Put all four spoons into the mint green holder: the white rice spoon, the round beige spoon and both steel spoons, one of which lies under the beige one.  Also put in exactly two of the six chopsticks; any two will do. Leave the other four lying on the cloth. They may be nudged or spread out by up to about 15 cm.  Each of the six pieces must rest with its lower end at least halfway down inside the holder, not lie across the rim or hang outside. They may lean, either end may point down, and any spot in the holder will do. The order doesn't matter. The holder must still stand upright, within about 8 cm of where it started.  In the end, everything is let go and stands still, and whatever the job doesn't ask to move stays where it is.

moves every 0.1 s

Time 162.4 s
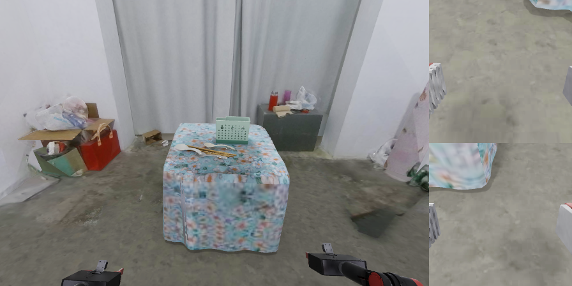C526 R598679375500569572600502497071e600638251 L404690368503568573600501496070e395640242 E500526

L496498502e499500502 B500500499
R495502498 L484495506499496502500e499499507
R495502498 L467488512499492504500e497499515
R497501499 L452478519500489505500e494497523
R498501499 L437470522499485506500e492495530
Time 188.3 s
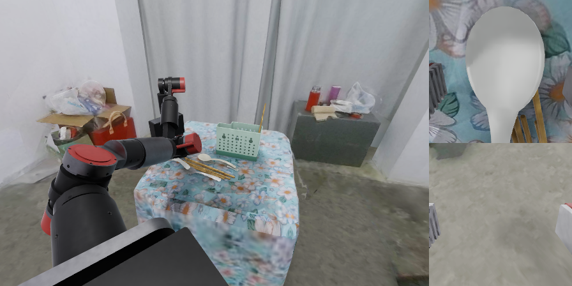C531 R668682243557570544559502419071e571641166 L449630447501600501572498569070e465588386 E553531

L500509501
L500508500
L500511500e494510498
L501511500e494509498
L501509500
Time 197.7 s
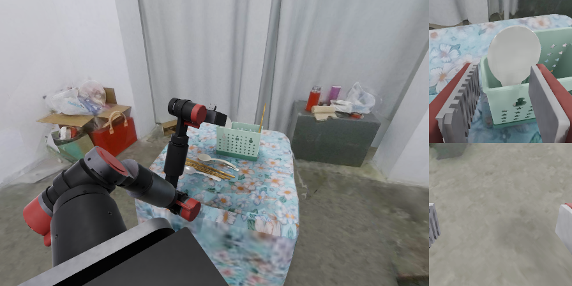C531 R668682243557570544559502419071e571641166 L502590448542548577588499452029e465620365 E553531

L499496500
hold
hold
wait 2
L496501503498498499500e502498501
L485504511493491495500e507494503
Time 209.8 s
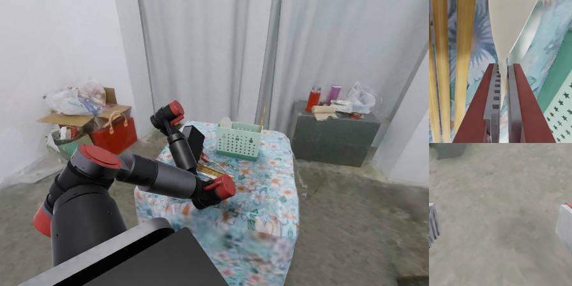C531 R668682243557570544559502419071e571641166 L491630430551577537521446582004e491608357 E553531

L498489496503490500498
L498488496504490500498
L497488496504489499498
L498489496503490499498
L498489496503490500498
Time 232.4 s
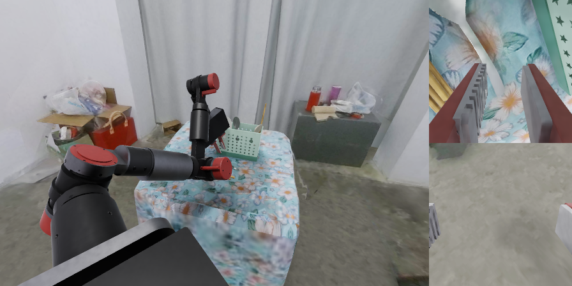C531 R668682243557570544559502419071e571641166 L504621433538592513563465569020e488596371 E553531

L480524492484474483500e489515498
L483518494488480487500e491512498
L490510497493489493500e494507499
L496503499498496498500e497503500
hold
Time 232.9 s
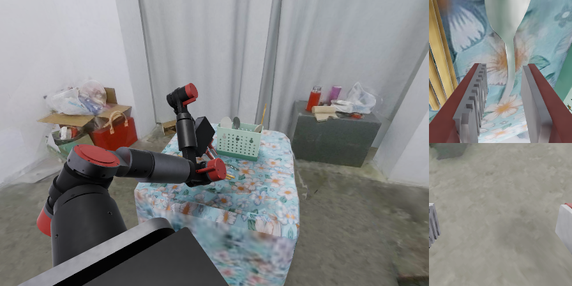C531 R668682243557570544559502419071e571641166 L498627431549587510538469587020e484600370 E553531

hold
hold
hold
L503505501496499503504
L507509503493498506500
L508510503492498507500
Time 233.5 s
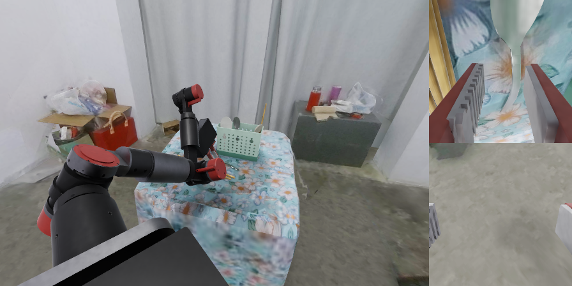C531 R668682243557570544559502419071e571641166 L500630431543590504538478590023e484600371 E553531

L508510503492498507500
L506511502496499504500
L505511501
L504509500
L503507500
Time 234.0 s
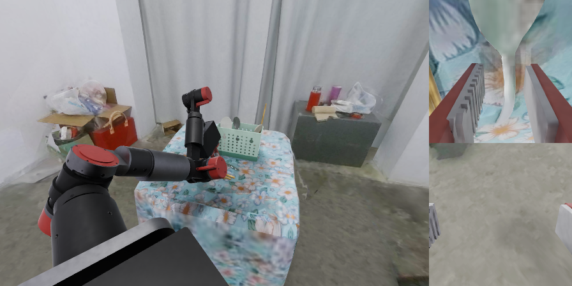C531 R668682243557570544559502419071e571641166 L503634433539592501538483591023e485598372 E553531

L501505500
L501503500
L501502500500500500477
L500501500500500500477
L500500500500500500486
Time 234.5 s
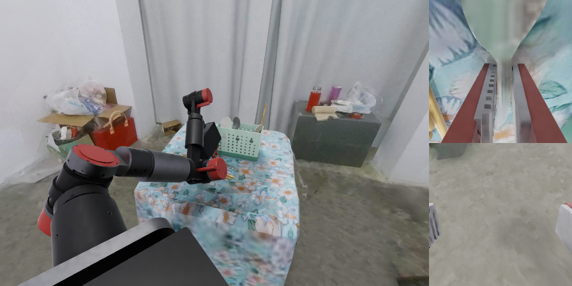C531 R668682243557570544559502419071e571641166 L503635433539592501537483591009e485599371 E553531

L500500500500500500492
L500500500500500500493
L500500500500500500493
L500494500
L500488500
L500491500
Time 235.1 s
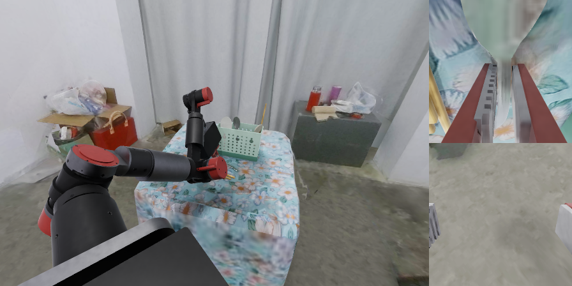C531 R668682243557570544559502419071e571641166 L503634432539592500538484591008e485599371 E553531

L500491498504497499493
L499489495508494498493
L500492494507495499493e505514486
L499493494507494499493e505514486
L499490494509493498493
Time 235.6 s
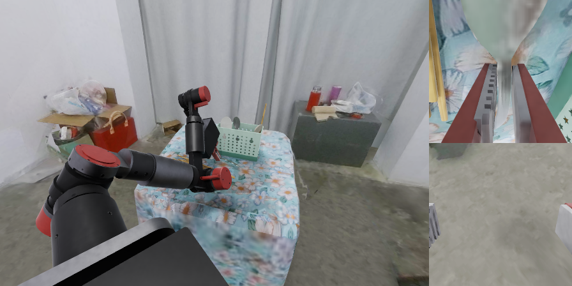C531 R668682243557570544559502419071e571641166 L503628431541590517527470591008e488603365 E553531

L500492494507495498493
L500492494508495498493
L499489494509493498493
L499491495507495498493
L499491495508495498493
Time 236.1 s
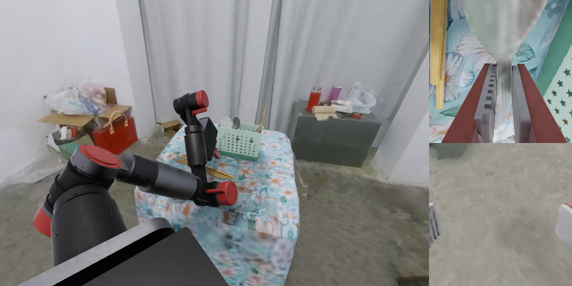C531 R668682243557570544559502419071e571641166 L502623428542584534516456588008e492608357 E553531

L499489494509493498493
L500492494507495499493
L500497497503498500493
hold
hold
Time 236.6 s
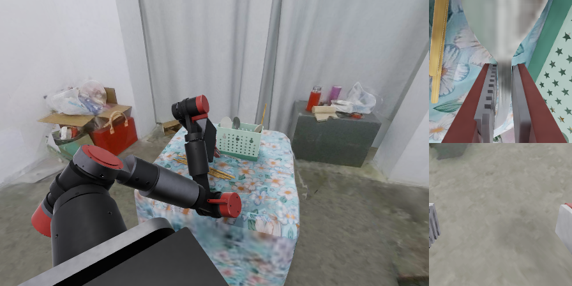C531 R668682243557570544559502419071e571641166 L502620426541581543511449585008e494610352 E553531

hold
L502493506503503501493e498499504
L509475520512511506493e494495515
L517453535522521512493e487490527
L523436542529528518493e481484537
L525430539533531524493e477480541
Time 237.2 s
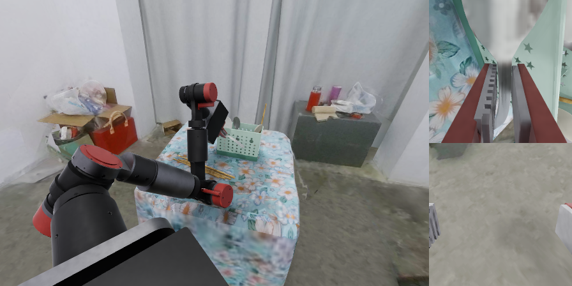C531 R668682243557570544559502419071e571641166 L510599440541572556549430553008e488606363 E553531

L527431534533532528493e473476541
L524443526529529529493e472475538
L520456520525525528493e474476532
L514471513518518523493e479481523
L507484508510510514493e487487514
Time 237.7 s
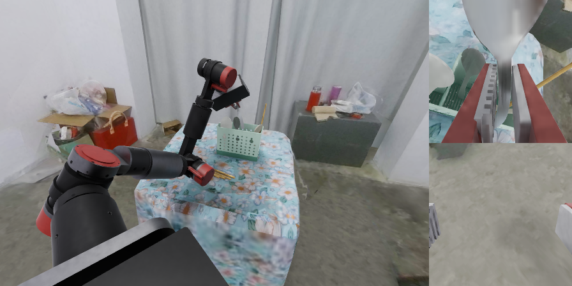C531 R668682243557570544559502419071e571641166 L521576451539562568588454491008e476595380 E553531

L502494503504504505493e495495505
hold
hold
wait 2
L502501504501501505493
L505502508503503510493
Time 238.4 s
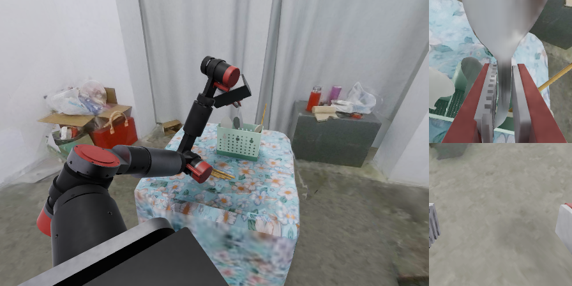C531 R668682243557570544559502419071e571641166 L522575453537563569591461487008e475593381 E553531

L506501509504504512493
L506501508504504512493
L505503508504503511493
L505505508503503511493
L506506508503504511493
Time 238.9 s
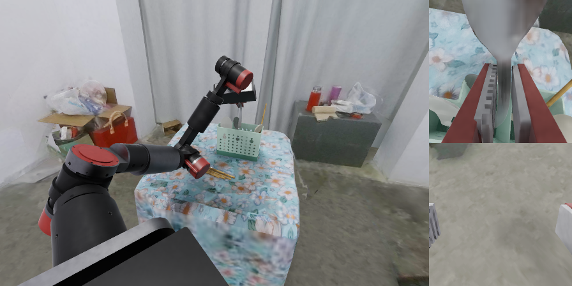C531 R668682243557570544559502419071e571641166 L526578457529565571596482478008e474589384 E553531

L506505508504504511493
L503509504502502507493
L500512500
L499514499
L499515499
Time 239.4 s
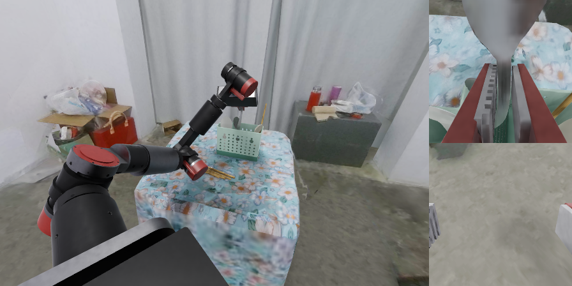C531 R668682243557570544559502419071e571641166 L527582458525565572596491474008e473591384 E553531

L499515499
L499514499
L499514499
L500514499
L499515499
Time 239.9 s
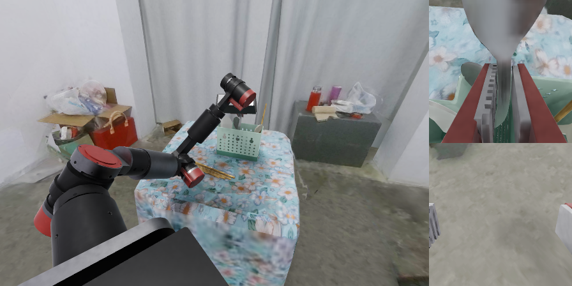C531 R668682243557570544559502419071e571641166 L527589458525565572596491474008e471596382 E553531

L499514498
L499515498
L500513499
L499514499
L499514499
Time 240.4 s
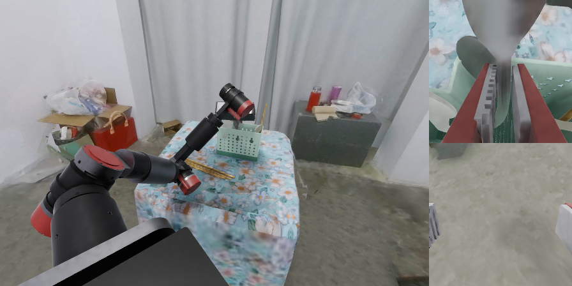C531 R668682243557570544559502419071e571641166 L526597457525565572596491474008e468602380 E553531

L500514498
L499514498
L499514499
L499514499
L500509499
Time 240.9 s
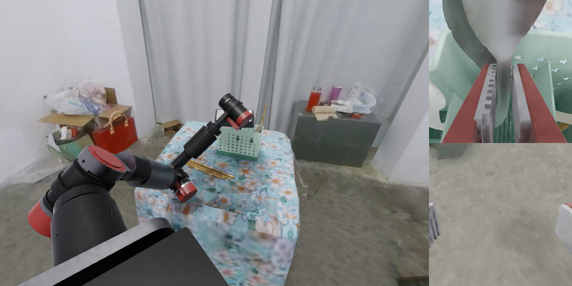C531 R668682243557570544559502419071e571641166 L526603456525565572596491474008e466606378 E553531

L500505499
L500502500500500499527
L500501500500500499527
L500500500500499500520
L500500500500499500508
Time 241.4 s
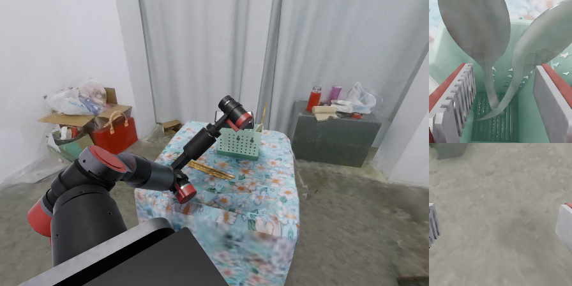C531 R668682243557570544559502419071e571641166 L526604456525564572596491475034e465607377 E553531

hold
hold
hold
L498496496
L497491492
L497490491
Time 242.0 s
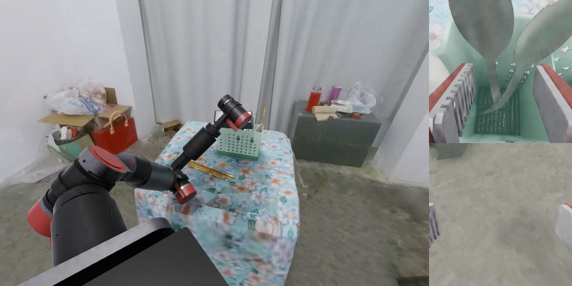C531 R668682243557570544559502419071e571641166 L524603454525565572596491475034e466607377 E553531

L497490491
L497489491
L498490491
L497490491
L498493493
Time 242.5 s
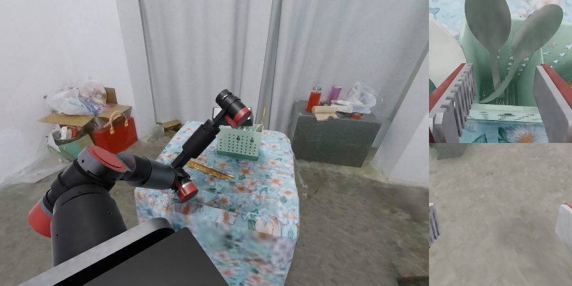C531 R668682243557570544559502419071e571641166 L523598450525565572597490476034e467605378 E553531

L497494492495498501481
L495493490490496502481
L495491491490496502490
L495492491490496502500
L495491490489496502500
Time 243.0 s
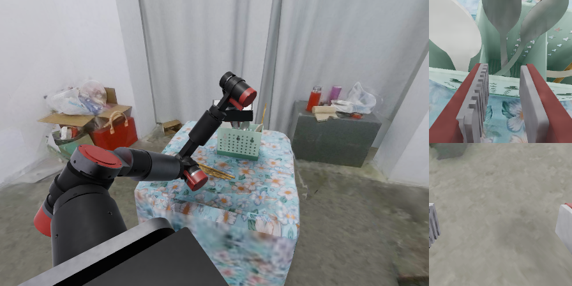C531 R668682243557570544559502419071e571641166 L520594445517577562598492483018e474596380 E553531

L495491490490496502500
L495492491490496501500
L495492490489495502500
L495492490490495502500
L495491490490496501500
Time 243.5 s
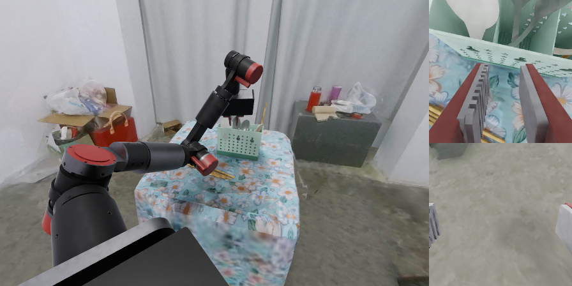C531 R668682243557570544559502419071e571641166 L517591440509588547600493493018e481584382 E553531

L495491490489496502500
L495492491490496502500
L498495495495498501500
L500498498
hold
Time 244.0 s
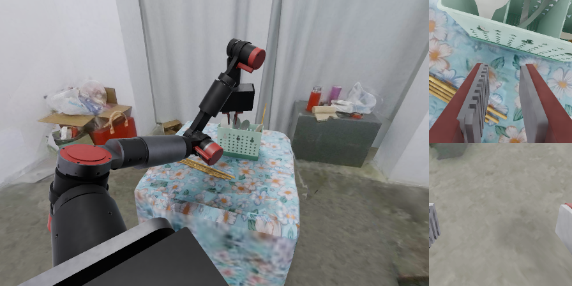C531 R668682243557570544559502419071e571641166 L515588437505593537600495498018e482577383 E553531

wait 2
L492509504497496499500e495503502
L470531513490486497500e480511508
L441555520482474495500e461518514
L419569520477465493500e447522515
L409567515477460491500e439520513
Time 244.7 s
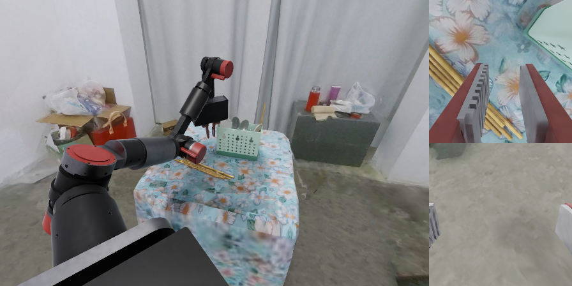C531 R668682243557570544559502419071e571641166 L489611444505599511590491542018e467583388 E553531

L406558509478457490500e436515510
L416542504482460490500e441508505
L435525501488468491500e453503502
L460512500494481495500e471501500
L485504500498493498500e489500500
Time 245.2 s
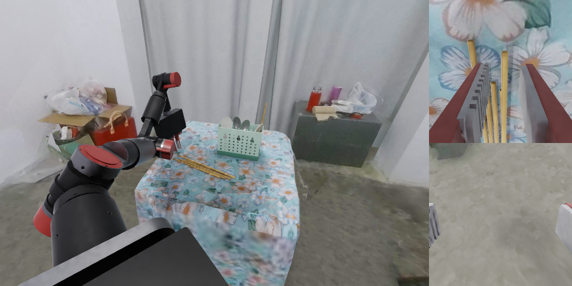C531 R668682244557570544559502419071e571641166 L456627447518598493553496585018e443587391 E553531

L498501500
hold
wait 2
L501506501499501500500
L502512501
L503513501499501500500
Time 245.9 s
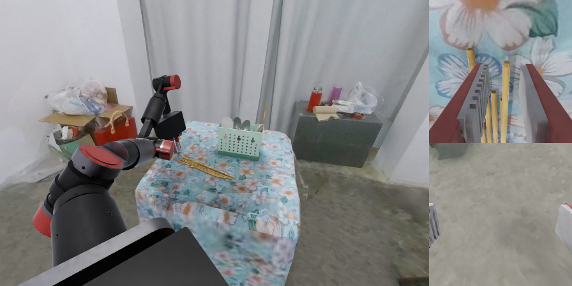C531 R668682243557570544559502419071e571641166 L456631447519598492552497585018e443588391 E553531

L503511500
L502510500
L502512499
L502511499
L502508499
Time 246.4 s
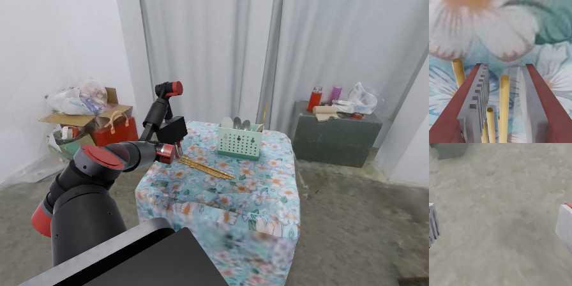C531 R668682243557570544559502419071e571641166 L458636447519598490553498585018e443590390 E553531

L501505500
L500503500
L500501500500501500483
L500501500500501500483
L500500500500500500492
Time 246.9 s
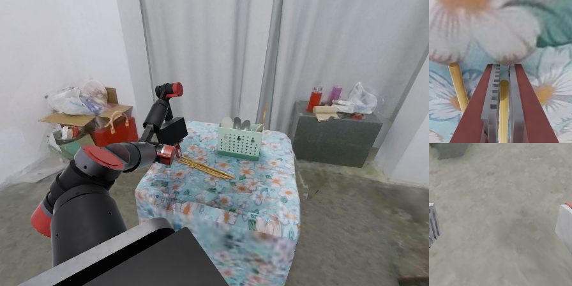C531 R668682243557570544559502419071e571641166 L458637447519598491553498585005e443591389 E553531

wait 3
L500494500
L500488500
L500491500
L499491499502505499496
L497488498503510498496
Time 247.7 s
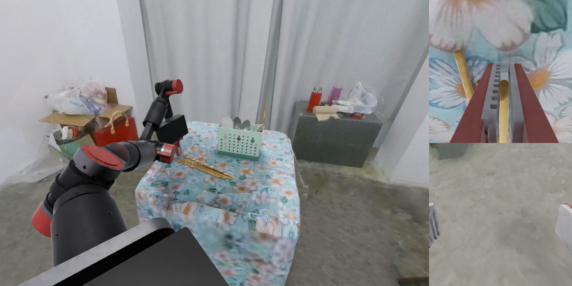C531 R668682243557570544559502419071e571641166 L458633446519598491558496581005e443590390 E553531

L496488497503510498496
L496487497503510497496
L496487497503510497496
L497487497503510497496
L497487497503510497496
